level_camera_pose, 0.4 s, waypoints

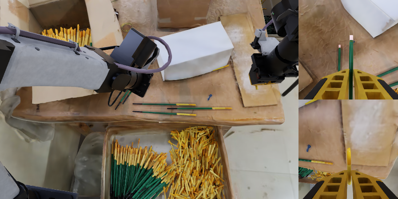R 265 564 298, -13 99 1, 99 13 4, 4. L -68 566 320, 13 88 46, 86 13 -49, 5. Camera 651, -6 91 41, 100 7 0
R566641325487599501599513504004 L483641330513588546586513451005

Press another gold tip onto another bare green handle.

R558632324470595512593532481000 L490625325526587541582503442000
